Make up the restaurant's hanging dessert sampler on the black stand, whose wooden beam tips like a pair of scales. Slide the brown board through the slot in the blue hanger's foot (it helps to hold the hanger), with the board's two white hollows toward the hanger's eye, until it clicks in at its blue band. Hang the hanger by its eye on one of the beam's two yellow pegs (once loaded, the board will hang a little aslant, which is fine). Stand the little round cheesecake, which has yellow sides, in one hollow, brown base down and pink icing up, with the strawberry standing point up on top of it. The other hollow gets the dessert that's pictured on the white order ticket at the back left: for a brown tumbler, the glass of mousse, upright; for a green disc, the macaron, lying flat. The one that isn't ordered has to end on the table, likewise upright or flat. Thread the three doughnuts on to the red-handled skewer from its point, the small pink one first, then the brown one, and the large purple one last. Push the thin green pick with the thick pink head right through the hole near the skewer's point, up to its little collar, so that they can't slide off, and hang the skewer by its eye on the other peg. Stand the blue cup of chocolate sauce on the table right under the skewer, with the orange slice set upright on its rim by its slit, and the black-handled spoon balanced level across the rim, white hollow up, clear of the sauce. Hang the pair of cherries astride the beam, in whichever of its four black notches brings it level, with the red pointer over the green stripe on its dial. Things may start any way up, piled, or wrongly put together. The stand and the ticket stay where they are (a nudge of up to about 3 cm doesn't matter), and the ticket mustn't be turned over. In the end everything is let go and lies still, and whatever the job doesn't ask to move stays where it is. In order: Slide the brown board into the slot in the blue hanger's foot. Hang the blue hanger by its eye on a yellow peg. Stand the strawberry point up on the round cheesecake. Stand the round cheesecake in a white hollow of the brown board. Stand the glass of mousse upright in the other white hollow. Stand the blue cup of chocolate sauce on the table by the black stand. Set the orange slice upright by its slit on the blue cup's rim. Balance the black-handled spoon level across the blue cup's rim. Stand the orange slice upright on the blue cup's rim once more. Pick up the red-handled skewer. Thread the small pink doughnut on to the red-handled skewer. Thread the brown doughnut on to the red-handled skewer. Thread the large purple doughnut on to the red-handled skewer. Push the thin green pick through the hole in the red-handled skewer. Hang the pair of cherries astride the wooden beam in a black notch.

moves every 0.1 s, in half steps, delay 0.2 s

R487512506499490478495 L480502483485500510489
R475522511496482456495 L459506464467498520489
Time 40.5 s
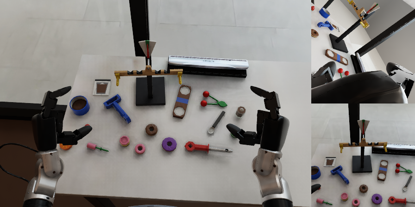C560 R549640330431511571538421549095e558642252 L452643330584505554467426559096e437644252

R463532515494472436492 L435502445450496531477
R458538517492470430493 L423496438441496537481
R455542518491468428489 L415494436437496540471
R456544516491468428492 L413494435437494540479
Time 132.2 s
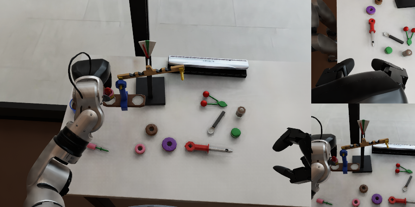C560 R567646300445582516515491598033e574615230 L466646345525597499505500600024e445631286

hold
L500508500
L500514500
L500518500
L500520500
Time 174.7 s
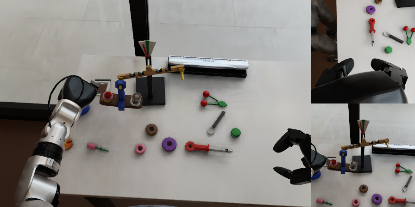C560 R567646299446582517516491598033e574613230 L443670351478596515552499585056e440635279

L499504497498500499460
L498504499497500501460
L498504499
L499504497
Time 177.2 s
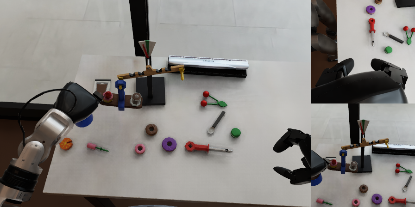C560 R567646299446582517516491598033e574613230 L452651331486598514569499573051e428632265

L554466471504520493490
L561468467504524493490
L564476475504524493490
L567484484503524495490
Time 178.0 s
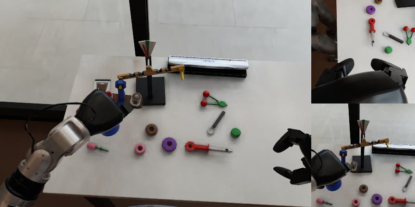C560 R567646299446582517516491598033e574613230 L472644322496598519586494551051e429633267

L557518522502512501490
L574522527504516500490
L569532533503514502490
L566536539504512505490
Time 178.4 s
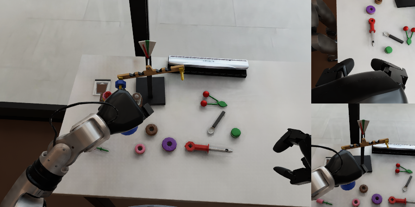C560 R567646299446582517516491598033e574613230 L481645323497598520590494543051e434635272

L562536544504510505490
L540524531503506502490
L539524532503506502490
L548524537504508500490
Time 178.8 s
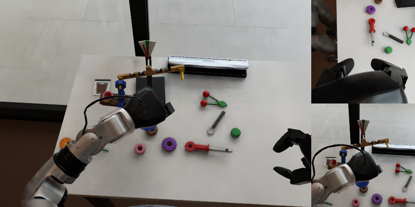C560 R567646299446582517516491598033e574613230 L494652329496598521594497535051e444636280

L564528545506510501490
L542522532504506500490
L537520528503506502490
L538514530504506500490
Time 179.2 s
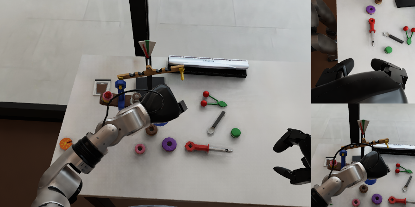C560 R567646299446582517516491598033e574613230 L502657334494597522595499530051e451635285

L545514531505508499490
L536514526504506498490
L529510522
L520500517504502498490
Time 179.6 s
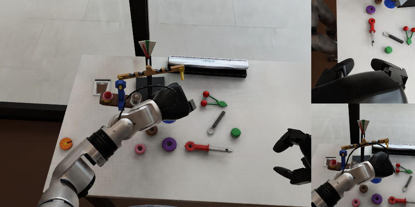C560 R567646299446582517516491598033e574613230 L508662339493597523597500526051e457634288

L517498515
L517496515506502497490
L518498517505502496490
L518498517505504496490
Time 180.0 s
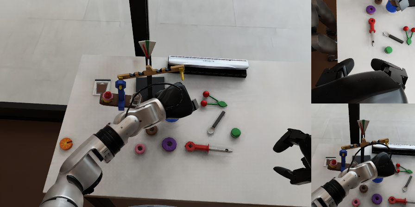C560 R567646299446582517516491598033e574613230 L510665341492597523597502525051e461632290

L516498516504502498490
L517500515
L516496512505502496490
L511492509505502496490
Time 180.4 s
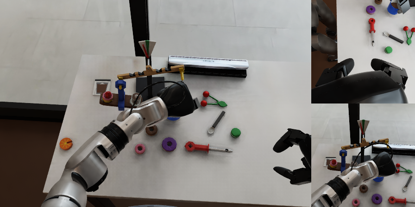C560 R567646299446582517516491598033e574613230 L512666343492597523597502524051e464631291

L510486506505502496490
L511484504505502496490
L511484504505502496490
L511484504505502496490
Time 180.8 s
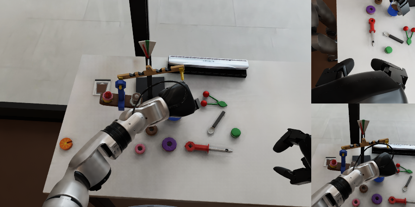C560 R567646299446582517516491598033e574613230 L512667343492597523597502524051e465631291

L511484504505502496490
L511484504505502496490
L510488503505502496490
L507492504
L505494503
L503496502
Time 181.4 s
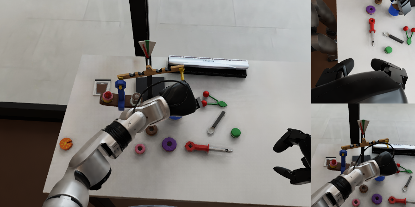C560 R567646299446582517516491598033e574613230 L513666344493597525597501523051e465630291

hold
hold
L502506501
L501512503
L499516502
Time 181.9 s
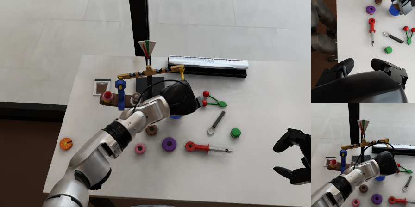C560 R567646299446582517516491598033e574613230 L514666344494597525597500523051e466630291

L497518501
L500518500
L500520500
L498514499
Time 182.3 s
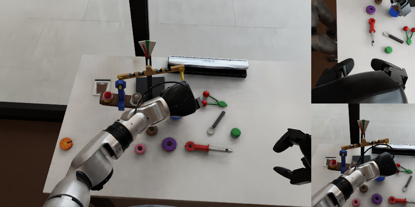C560 R567646299446582517516491598033e574613230 L514668344494596526597500523051e467630291

L497508501
hold
hold
hold
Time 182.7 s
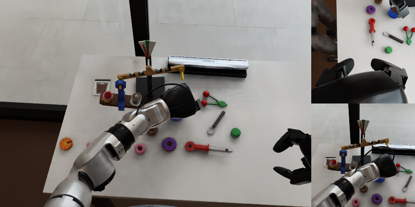C560 R567646299446582517516491598033e574613230 L514670344494597525597500523051e468630291

L498502499500500500524
L498502499500500500524
L501502498500500500521
L502502497499500502514
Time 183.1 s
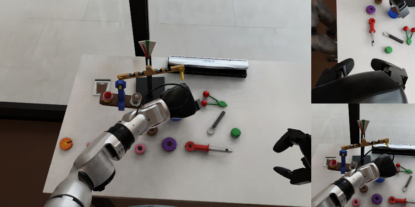C560 R567646299446582517516491598033e574613230 L514670344494596526597500523053e468630291

L499502497499500502510
L499502497499500502508
L502502497498502499506
L501502498498502499506
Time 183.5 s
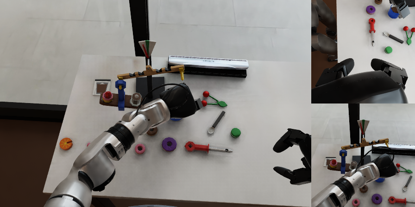C560 R567646299446582517516491598033e574613230 L514670344494596526597500524063e468630291

L501502498498502499505
L499504497499500502505
L499504497499500502505
L499504497499500502505
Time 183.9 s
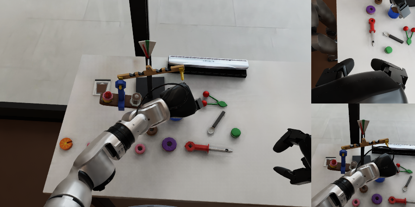C560 R567646299446582517516491598033e574613230 L514669345494596526597499523064e468630291

L500504496497500501505
L500502496497500501505
L499502497497500501505
L500502496500502500505
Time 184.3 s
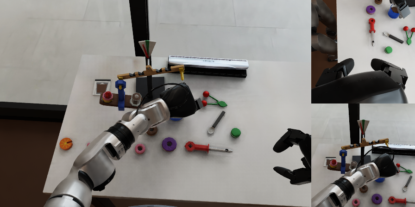C560 R567646299446582517516491598033e574613230 L514670345494596526597500524064e468630291

L500502496500502500505
L502502497500502500505
L499506497497500501505
L498506496497500501505
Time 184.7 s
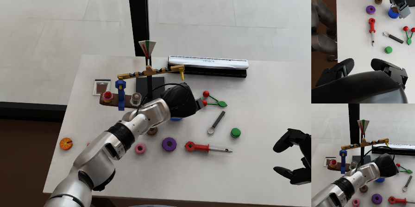C560 R567646299446582517516491598033e574613230 L514669344494596526597500523064e468630291

L498506496497500501505
L500502496500500500505
L499504497500500500505
L499504497498500499505
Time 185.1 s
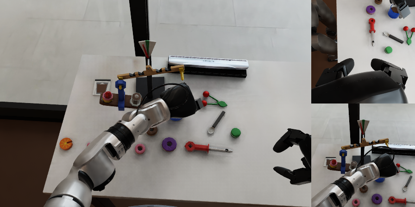C560 R567646299446582517516491598033e574613230 L514669344494596526597500523064e468630291

L498506496497500501505
L498506496497500501505
L499504497497500501505
L499504497497500501505
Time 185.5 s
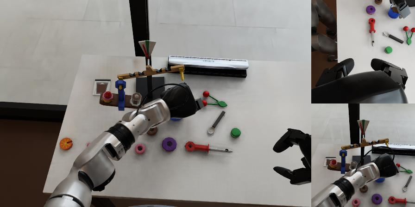C560 R567646299446582517516491598033e574613230 L514669344495596526597499523064e468630291

L499504497499500502505
L499504497499500502505
L499504497499500502505
L499504497497500501505
L499504497497500501505
L499504497497500501505
L499504497499500502505
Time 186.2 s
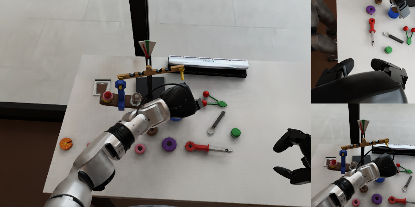C560 R567646299446582517516491598033e574613230 L514669344494596526597500523064e468630291

L499504497499500502505
L498482483500500500505
L499460469498500499505
L485450454498494496505
L469452447495486492505
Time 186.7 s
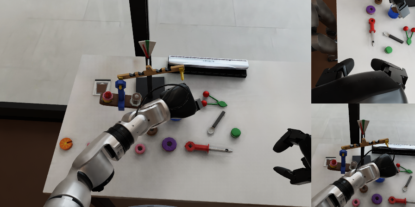C560 R567646299446582517516491598033e574613230 L513669344493596526597501524064e467631291

L470466459497486494505
L465468465498482492505
L451478464495478492505
L432480458493472491505
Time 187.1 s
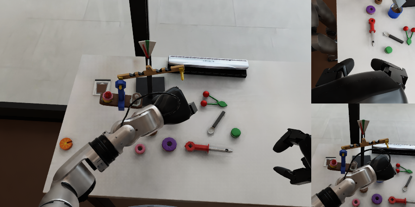C560 R567646299446582517516491598033e574613230 L508662336492597524595501531064e456636285

L454480468495480492505
L453480470496478491500
L443484467493474491500
L427484462493470491500
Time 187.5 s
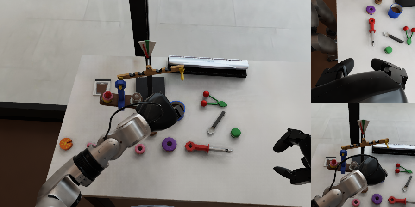C560 R567646299446582517516491598033e574613230 L498660330492598519590499543064e449640279

L454484475497480494500
L449486480497478494496
L436492479492474493500
L426494475492470493500
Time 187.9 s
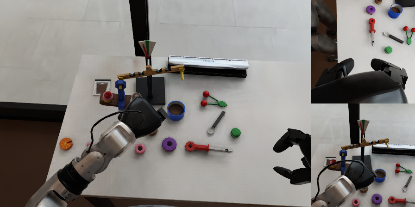C560 R567646299446582517516491598033e574613230 L489658325493599515583498556064e442641272

L427492482493468491500
L421494488493466491500
L425498493492468493500
L428498497492470493492
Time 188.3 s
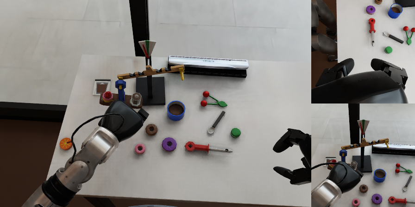C560 R567646299446582517516491598033e574613230 L477657321494599510572497569064e437641266

L432500497492472493492
L435502496494474494494
L445502498496478495500
L466502499497486498500
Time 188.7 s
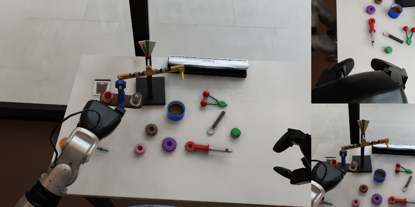C560 R567646299446582517516491598033e574613230 L465657321497600505559498580059e433639261

L469504498497488498494
L470506496496488500494
L467506497496488500495
L470506496496490500500
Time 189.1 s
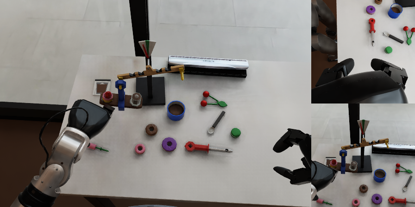C560 R567646299446582517516491598033e574613230 L461656321499600504554497584057e432639259

L471508494496490500500
L473506495496490500500e500504488
L473506495496490500500e502504489
L475506495495492501500
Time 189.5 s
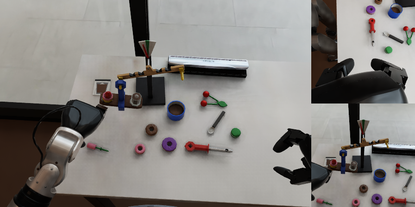C560 R567646299446582517516491598033e574613230 L456657321500600503549498587054e431638258

L482508494496494502500
L487506495
L490506494
L491506492
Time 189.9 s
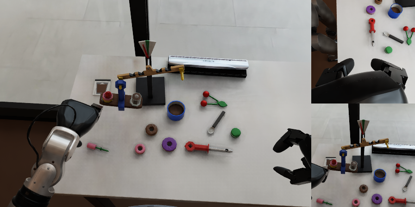C560 R567646299446582517516491598033e574613230 L454656322501600502546498589054e431639258

L491508492
L492506493
L492506493
L491506495
L491506495
L491506495
L491506495
L492506493
L494504494
L497502498
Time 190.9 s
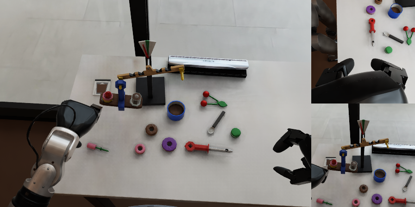C560 R567646299446582517516491598033e574613230 L454657321501600501545498589054e431639257

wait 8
L472514500
L449526500
L432536502
L435536504
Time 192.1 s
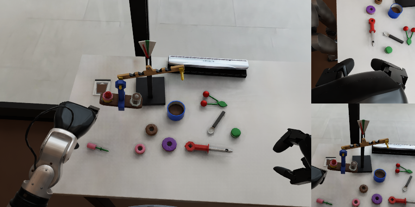C560 R567646299446582517516491598033e574613230 L450659321499600501544500590054e430638256

L441532505
L466520503
L476520502
L483524502
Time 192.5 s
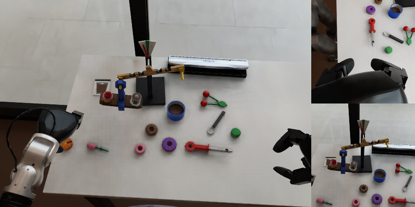C560 R567646299446582517516491598033e574613230 L439665321499600501544500590054e427635253

L481528501
L487522499
L494520499
L498518499
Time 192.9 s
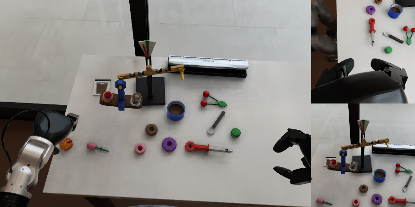C560 R567646299446582517516491598033e574613230 L436669321500600501544499590054e427635253

L500518500
L502518501
L502518501
L503516502
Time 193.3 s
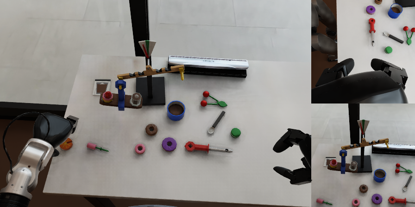C560 R567646299446582517516491598033e574613230 L435672321500600501544500590054e427635253

L503510502
L503504502
L503500502
L503498502
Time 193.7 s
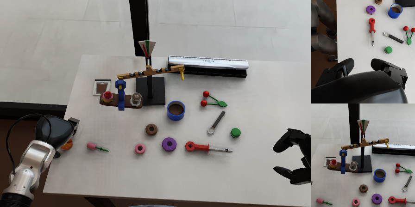C560 R567646299446582517516491598033e574613230 L435674321500600500544500590054e428636253

L503498502
L503498502
L503498502
L503500502
L503498502
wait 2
L502500501498502499460
L502500501498502499460
L502500501500502500460
L500502500500500500472
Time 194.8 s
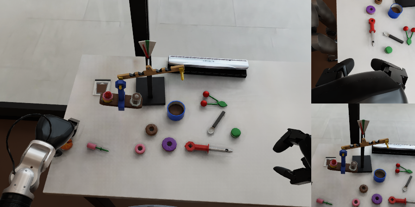C560 R567646299446582517516491598033e574613230 L435674321500600501545500589038e428636253

L500502500500500500472
L498502499500500500472
hold
hold
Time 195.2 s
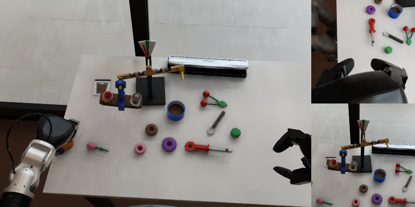C560 R567646299446582517516491598033e574613230 L436674321500600501546499589032e428636253

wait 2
R475496506498496522500 L501478498
R452492511500492544500 L501454498
R428488516499490564505 L525434496507506483490
R417490514498490575505 L548428493517512468490
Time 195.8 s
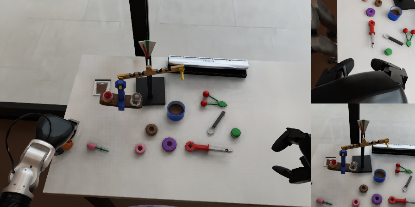C560 R565645300441579516515491598033e574614230 L435673321499600500546500589032e428635253

R410488515497488580507 L579430488525520450490
R409488514496486581506 L595426489533526440490
R406488514497484580509 L605426487536528435490
R406488514495484580509 L604426485535530432490
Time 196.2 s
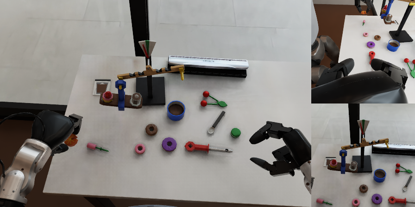C560 R551642304412547513512496599033e573622234 L444662319519598508550483585032e427634249

R407488512495484580511 L605426483535530432490
R407488512497484580510 L606428481535530432490
R407488512497484580512 L607430479535530432490
R406486514498482578510 L608432478532532433490
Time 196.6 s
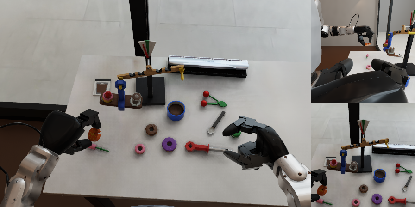C560 R535640307400501506506501600038e567633240 L461650318556580521549447570032e431638247

R404484513498482578512 L608432478532532433490
R403484515500482579510 L605436478532532433490
R411484510500484572511 L604440477531532435490
R418484510502484564509 L602442476529532438490
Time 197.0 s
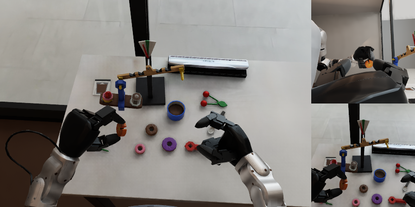C560 R520637311411455499498502600044e556643246 L479639315586546523531418548032e438644249

R446488501503488539508 L589452476525528450490
R469492498503490518507 L576462477521524457490
R485492494502492504506 L547480483512516475490
R485490494502494504505 L526492487504510489490
